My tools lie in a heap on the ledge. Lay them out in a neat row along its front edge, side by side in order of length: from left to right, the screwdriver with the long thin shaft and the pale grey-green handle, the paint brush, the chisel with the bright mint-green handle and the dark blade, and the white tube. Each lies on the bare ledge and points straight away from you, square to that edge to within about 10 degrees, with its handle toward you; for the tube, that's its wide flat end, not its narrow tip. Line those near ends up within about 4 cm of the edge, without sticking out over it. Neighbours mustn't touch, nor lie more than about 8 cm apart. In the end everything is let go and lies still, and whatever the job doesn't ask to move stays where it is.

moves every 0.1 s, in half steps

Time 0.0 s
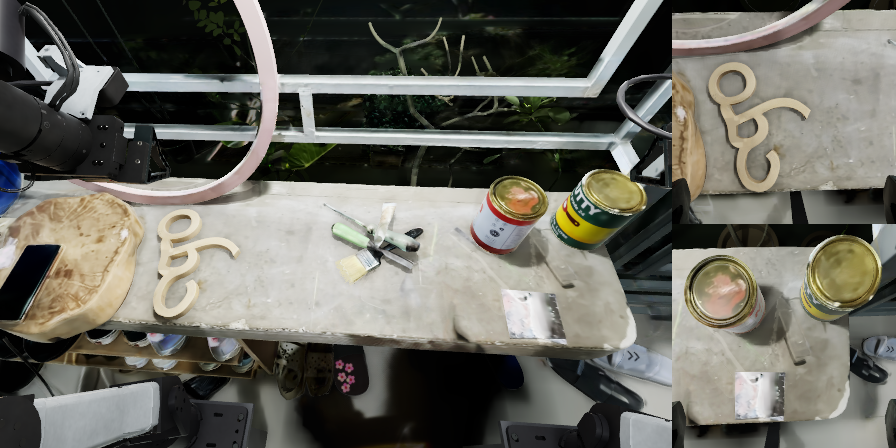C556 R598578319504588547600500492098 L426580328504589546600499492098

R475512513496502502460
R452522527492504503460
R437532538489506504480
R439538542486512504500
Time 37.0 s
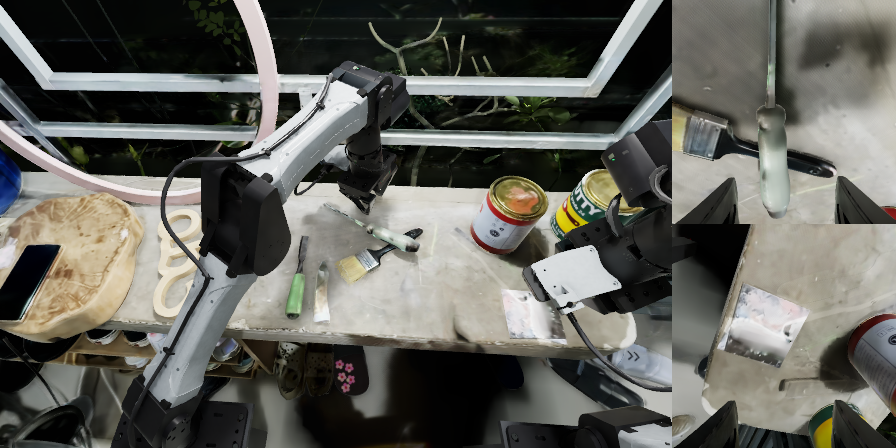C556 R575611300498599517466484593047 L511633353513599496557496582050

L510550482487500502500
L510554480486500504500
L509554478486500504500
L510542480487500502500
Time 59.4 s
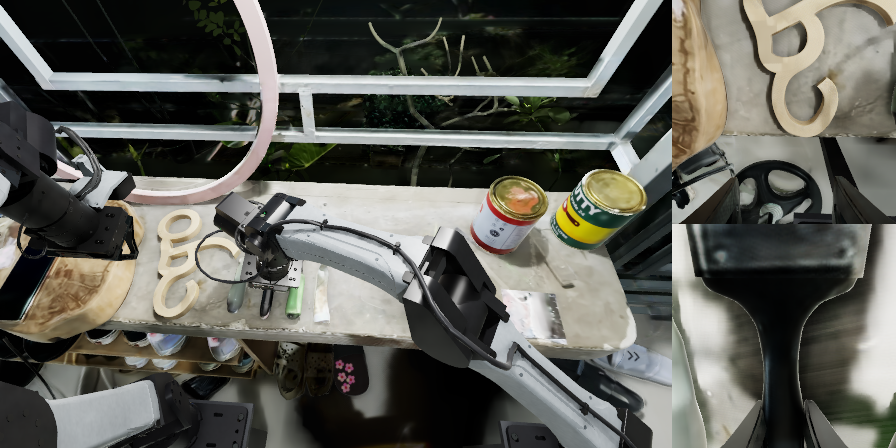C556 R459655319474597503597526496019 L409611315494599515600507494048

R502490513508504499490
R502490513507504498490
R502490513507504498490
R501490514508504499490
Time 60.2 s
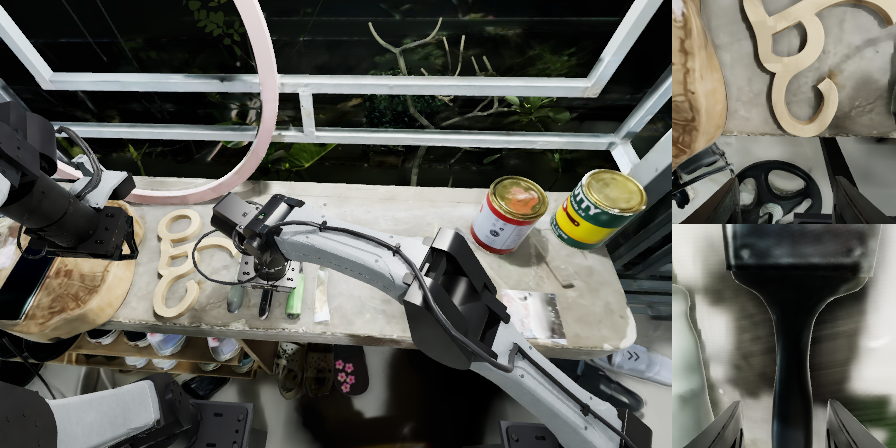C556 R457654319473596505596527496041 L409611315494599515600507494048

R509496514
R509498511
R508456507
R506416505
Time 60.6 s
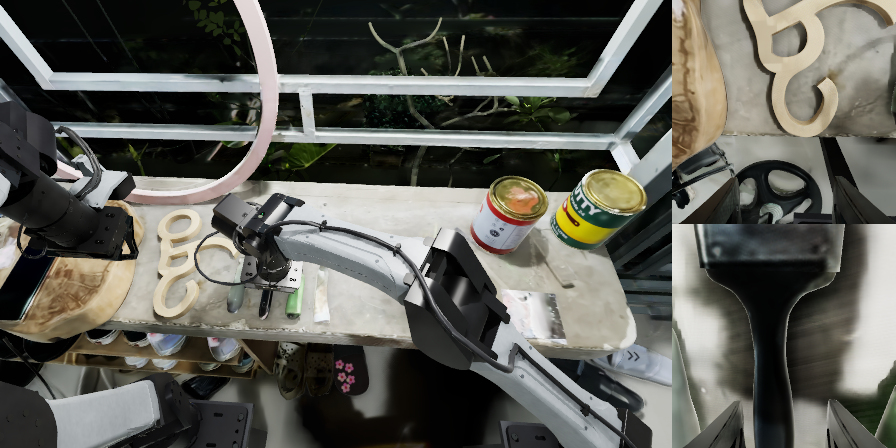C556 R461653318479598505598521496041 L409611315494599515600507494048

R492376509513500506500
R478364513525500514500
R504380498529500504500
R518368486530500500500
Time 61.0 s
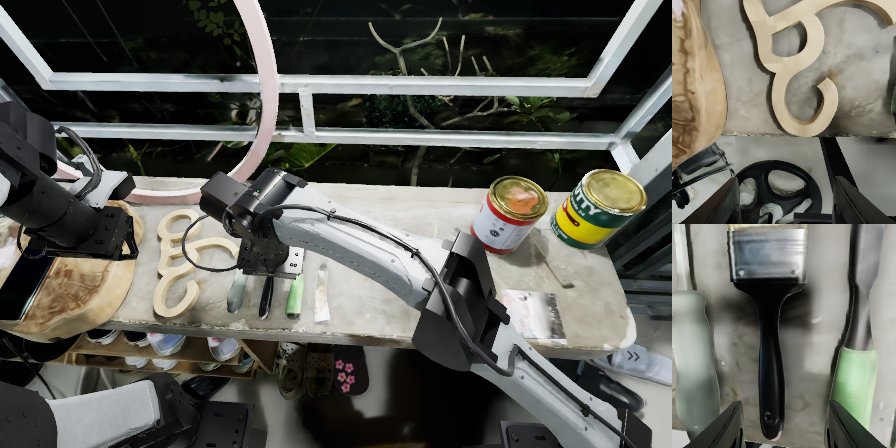C556 R464639320484598514599516496041 L409611315494599515600507494048

R531354471530500497500
R542354468529502494500
R552364468531504495500
R560376468534504495500
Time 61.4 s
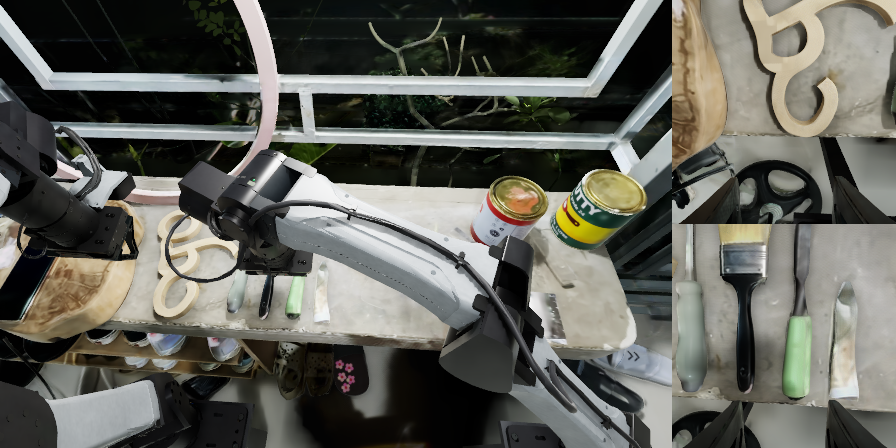C556 R473621314494596528600507498041 L409611315494599515600507494048

R542412476524504500500
R515440489516502506500
R500468497506502508500
R493484496502500507500
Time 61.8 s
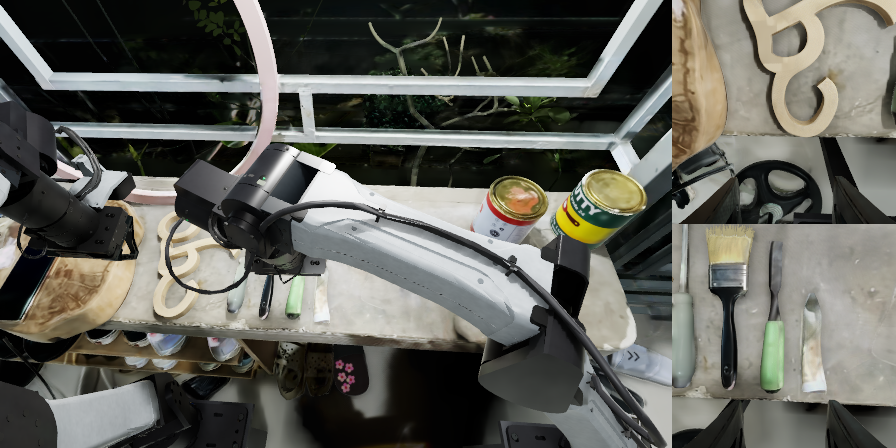C556 R478614313497593536600504497041 L409611315494599515600507494048

R490482494501500508500
R490482494499500510500
R490484494498498509500
R491484492499498507500
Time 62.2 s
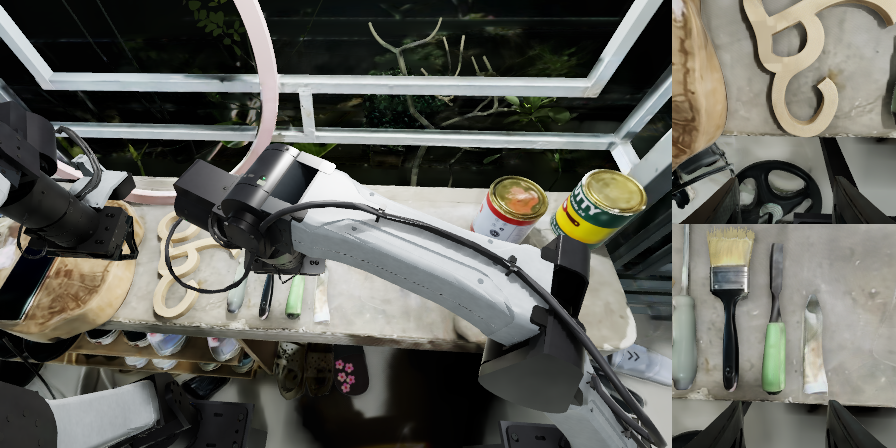C556 R478614313496593537600505497041 L409611315494599515600507494048

R491484492499498507500
R492484493499498507500
R494488495
R497492497
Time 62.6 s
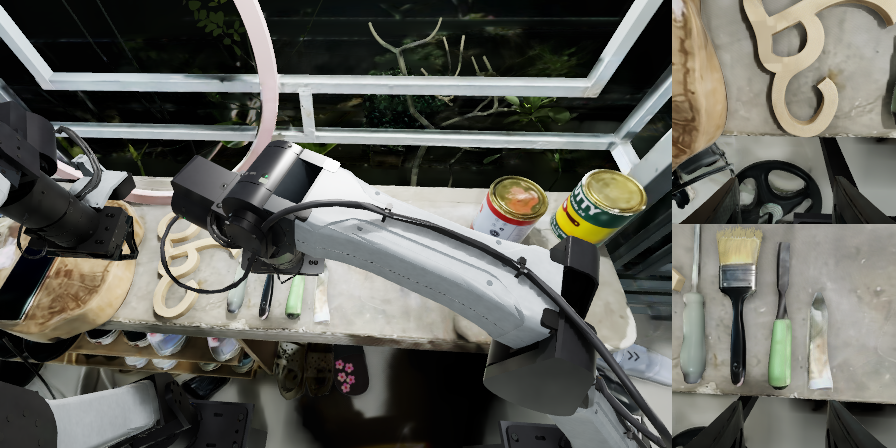C556 R477612312493593537600508498041 L409611315494599515600507494048

hold
hold
hold
hold
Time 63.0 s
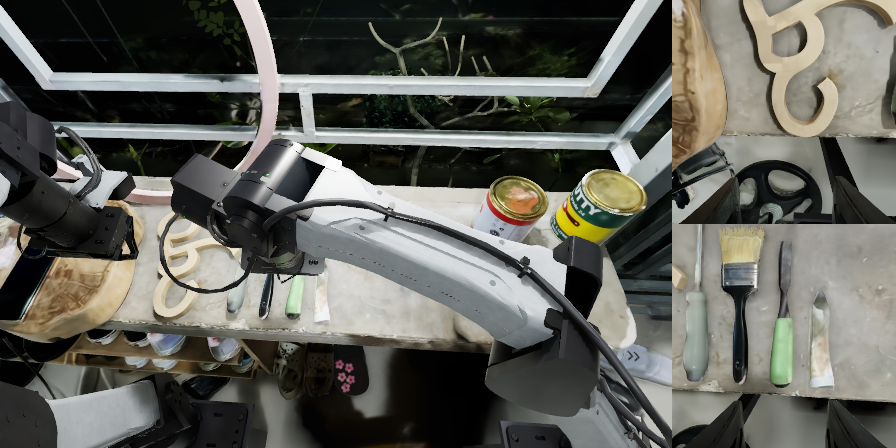C556 R477611312493593536600509498041 L409611315494599515600507494048

hold
hold
hold
hold
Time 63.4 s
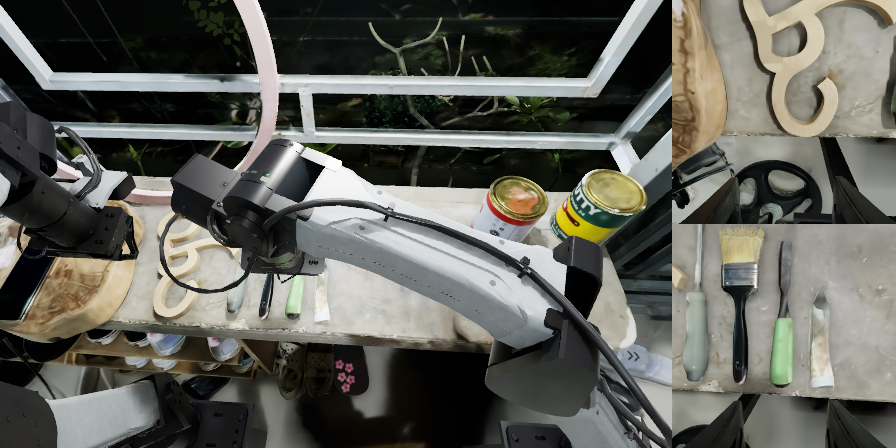C556 R477611312493593536600509498041 L409611315494599515600507494048

hold
hold
hold
hold
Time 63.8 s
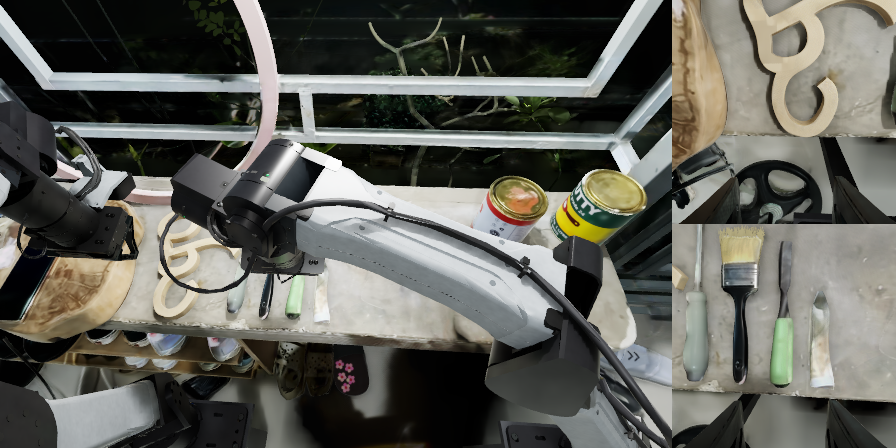C556 R477611312493593536600509498041 L409611315494599515600507494048

hold
hold
hold
hold
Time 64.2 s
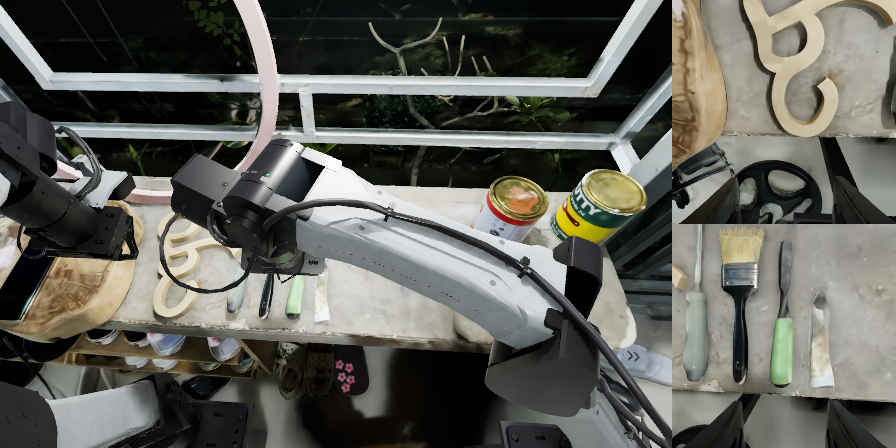C556 R477611312493593536600509498041 L409611315494599515600507494048

done
